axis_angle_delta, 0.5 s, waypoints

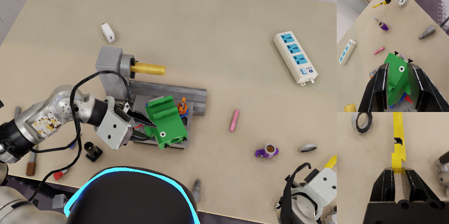R 273 -312 43, 61 -37 -70, -53 -85 -2, 12. L 254 65 185, 15 -81 -57, -78 26 -58, 25. Camera 46 -38 710, 44 13 -89, 28 -96 0

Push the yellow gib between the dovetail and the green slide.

right position: 0.2 0.0 0.2; rotation: -0.11 -0.58 -0.80 0.1; gripper: 0.0
left position: 0.0 0.0 0.0; gripper: 2.4
